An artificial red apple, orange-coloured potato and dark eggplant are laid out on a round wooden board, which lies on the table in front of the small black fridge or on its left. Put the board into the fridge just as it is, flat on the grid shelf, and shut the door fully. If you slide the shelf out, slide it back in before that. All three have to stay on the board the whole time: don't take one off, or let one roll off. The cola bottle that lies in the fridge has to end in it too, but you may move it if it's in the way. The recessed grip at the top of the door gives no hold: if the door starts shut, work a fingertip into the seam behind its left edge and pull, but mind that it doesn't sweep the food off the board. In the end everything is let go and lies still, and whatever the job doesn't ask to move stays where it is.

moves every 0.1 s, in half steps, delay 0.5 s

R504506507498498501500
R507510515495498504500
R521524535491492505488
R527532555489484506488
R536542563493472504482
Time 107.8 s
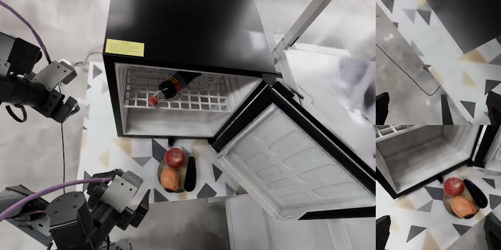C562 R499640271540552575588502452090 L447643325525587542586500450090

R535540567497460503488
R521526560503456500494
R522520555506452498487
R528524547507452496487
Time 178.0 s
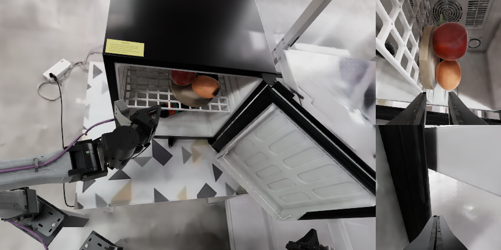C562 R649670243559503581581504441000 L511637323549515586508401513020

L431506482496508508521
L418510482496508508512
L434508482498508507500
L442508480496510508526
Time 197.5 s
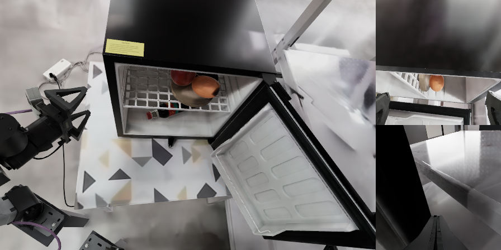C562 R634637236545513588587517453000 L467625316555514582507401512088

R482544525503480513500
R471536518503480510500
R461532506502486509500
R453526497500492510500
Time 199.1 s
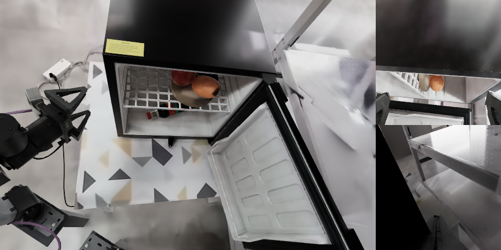C562 R613636236541520589587521455000 L467625316555514582507401512088

R424504495498504507500
R419506499496504508500
R426508501498504510500
R425506507499502508500
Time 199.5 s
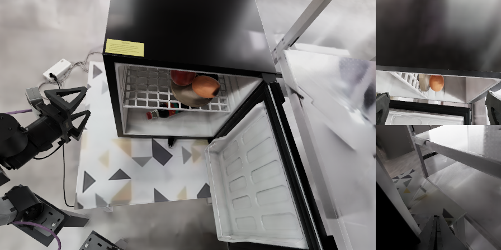C562 R599635235542522588586522453000 L467625316555514582507401512088

R422510509500502510500
R430514509502502512500
R426516514503500510500
R423520517505498512500
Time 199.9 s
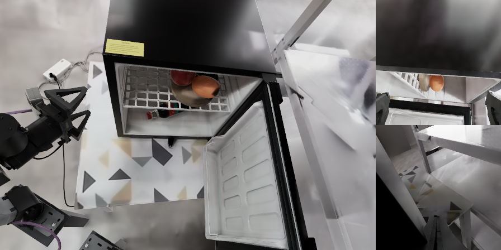C562 R586634234544525586584522451000 L467625316555514582507401512088

R430522516506498511500
R430524521507494512500
R428526528509492511500
R433526529510490512500
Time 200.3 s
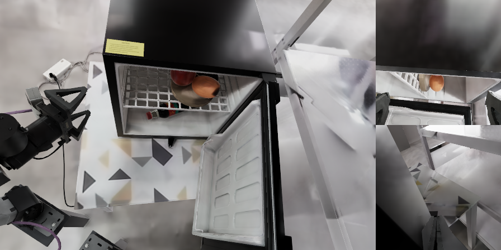C562 R574633236545526585583523449000 L467625316555514582507401512088

R430522534512488511500
R428518538512486508500
R432516540513486510500
R430508544512482508500
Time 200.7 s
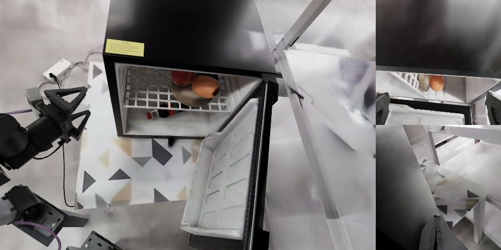C562 R562636238544528586583525450000 L467625316555514582507401512088

R429502553514480507500
R434500552514480507500
R434496559512474505500
R440488559511470504500
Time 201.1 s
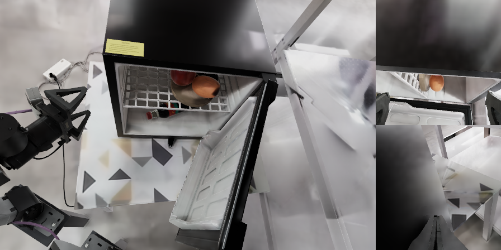C562 R550641243539529587584528453000 L467625316555514582507401512088

R449488555511472507500
R460488549511474507500
R469486544511476507500
R478486539511478507500
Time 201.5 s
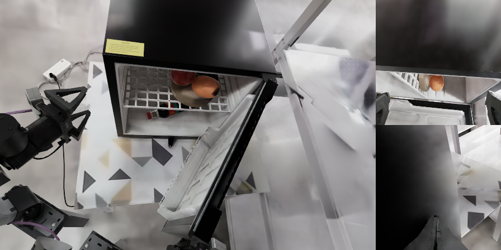C562 R540642250531529591588528461000 L467625316555514582507401512088

R484488534511482507500
R489488527509486505500
R494488521508490506500
R497490518508490506500
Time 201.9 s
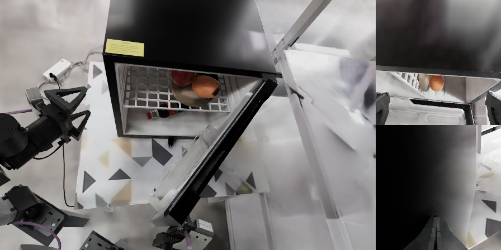C562 R532641258518528594593525475000 L467625316555514582507401512088

R497490518508490506500
R496490521508488506500
R496488521508488506500
R497488518508490506500
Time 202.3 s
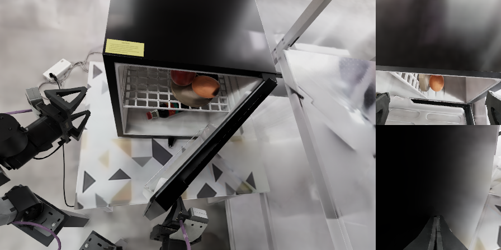C562 R528640263509528596596524484000 L467625316555514582507401512088

R501490514506494508500
R505490509506496508500
R504490507506496508500
R502492506506496508500
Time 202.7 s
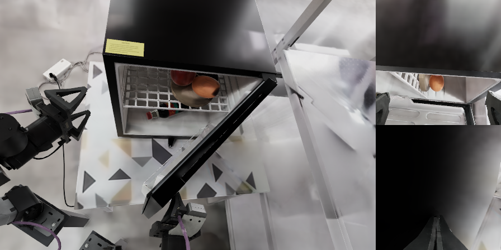C562 R527640265504527596597524489000 L467625316555514582507401512088

R502492506506496508500
R504492505505498506500
R501490504504498505500
R500490503
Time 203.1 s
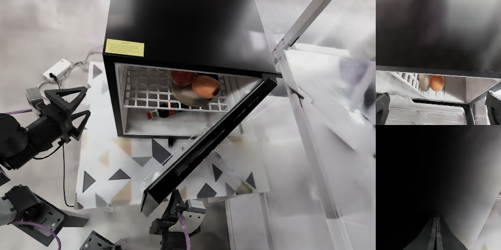C562 R526639266503527596597524491000 L467625316555514582507401512088

R500494500
hold
hold
hold
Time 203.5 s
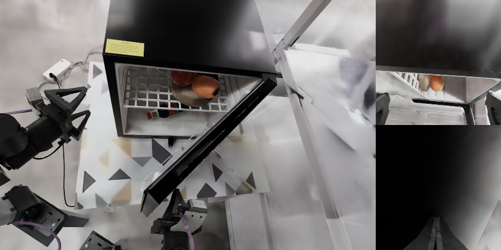C562 R527639267501526597596526492000 L467625316555514582507401512088

hold
hold
R498500507500496497500
R494498515500492497500
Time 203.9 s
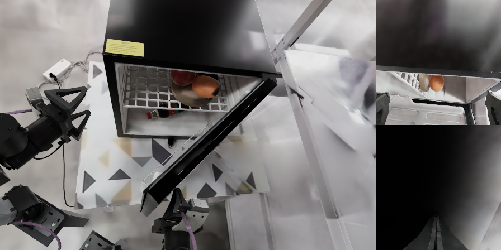C562 R527638267500525597596527493000 L467625316555514582507401512088

R484494534502484493500
R477492547501478492500
R472490557503476487500
R470492558501480486500
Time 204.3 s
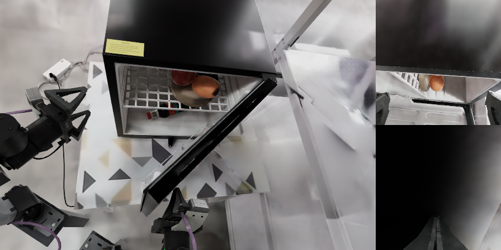C562 R527638267500525597596527493000 L467625316555514582507401512088

R474498560501484486500
R481498562502488483500
R486498568503490482500
R491498574506494479500
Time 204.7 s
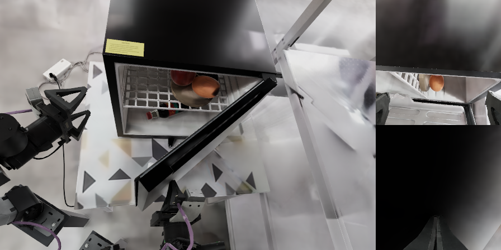C562 R523637273490524597597524504000 L467625316555514582507401512088

R492496582511496478500
R494492588514500476500
R508488566512506480500
R514488571513512481500
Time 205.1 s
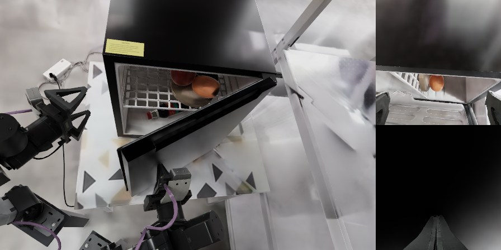C562 R514635282476522594596518520000 L467625316555514582507401512088

R514492577513514484500
R510496569513514487500
R512494575514518489500
R518492579517524489500
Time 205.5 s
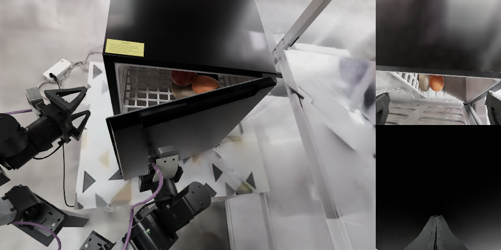C562 R508636294466521592594510532000 L467625316555514582507401512088

R513490582518526490500
R518490579516528492500
R525486565518530493500
R527482555518530493500
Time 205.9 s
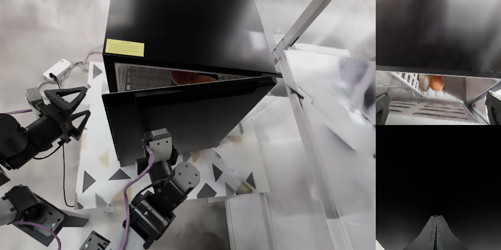C562 R505635304466520592594504534000 L467625316555514582507401512088

R527480545516526495500
R527480545516526495500
R528480537515522496500
R526476525515520496500
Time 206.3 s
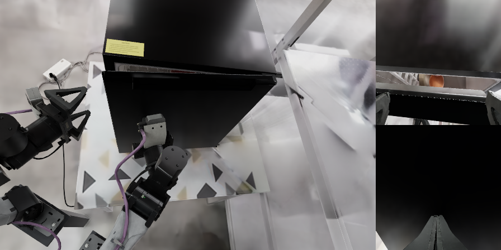C562 R503637316471518594595499530000 L467625316555514582507401512088

R522474518513518497500
R524474517513518497500
R526462500515518496519
R526450481515518496519
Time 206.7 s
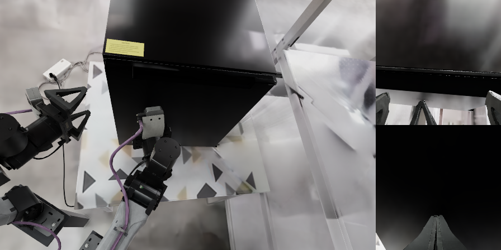C562 R503637321475517595597498526000 L467625316555514582507401512088

R528432462515518496540
R526420443512516495540
R523424443510514497540
R513436453509510498539
R508466475504506499526
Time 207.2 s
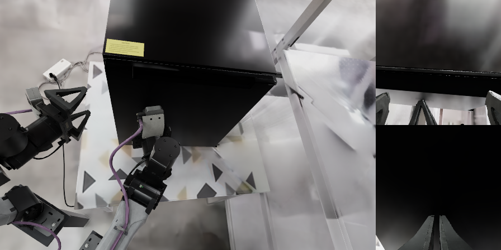C562 R503637320476516596597498525018 L467625316555514582507401512089

R510488490501506502511
R510492497503506500500
R512486498504506499500
R512484498506508498500
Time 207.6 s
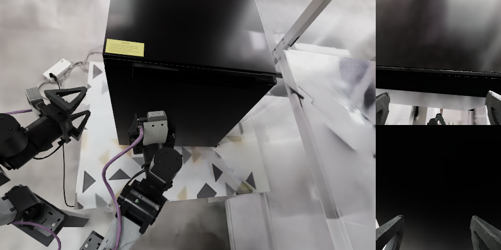C562 R505627313481512597598495520072 L467625316555514582507401512089

R513484500506508498500
R513482500506508498500
R510482500506506498500
R508482501506506498500
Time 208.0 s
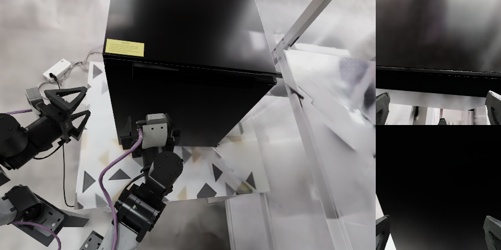C562 R505626311480513597598496521089 L467625316555514582507401512089

R504484499506504498500
R502488499
R500492500
hold
hold
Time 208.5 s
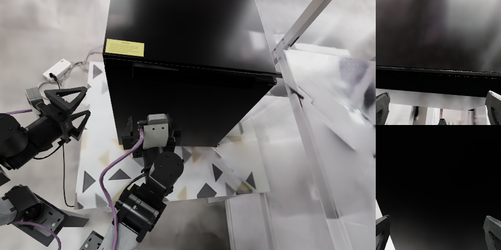C562 R506626311481513597598496519089 L467625316555514582507401512089

hold
hold
hold
hold
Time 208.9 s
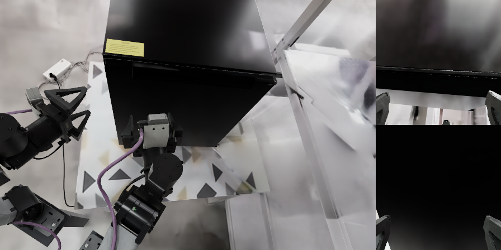C562 R506624311483511598598495517089 L467625316555514582507401512089

hold
hold
hold
hold
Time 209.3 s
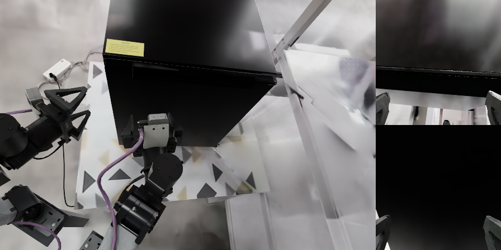C562 R506624311483511598598495517089 L467625316555514582507401512089

hold
hold
hold
hold
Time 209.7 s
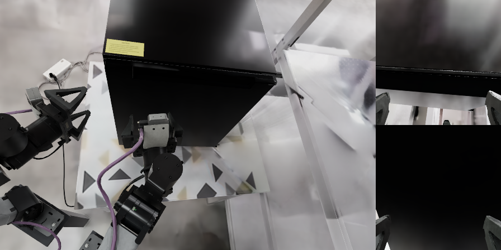C562 R506624311483510598598495517089 L467625316555514582507401512089

hold
hold
hold
hold
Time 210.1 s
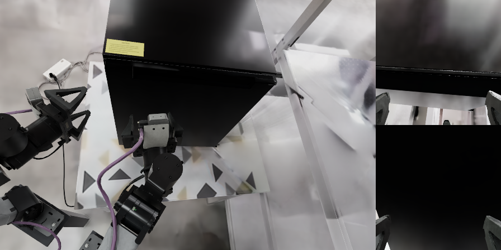C562 R506624311483511598598495517089 L467625316555514582507401512089

done
